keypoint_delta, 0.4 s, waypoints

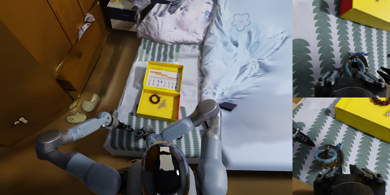R -17 1191 355, -14 90 41, 95 1 30, 19. L -138 1210 390, 56 83 -1, 82 -56 -12, 24. Camera 1267, -2 87 50, 100 2 0

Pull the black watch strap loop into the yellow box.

R503535524474495486465506482 L525533497497503498505498503
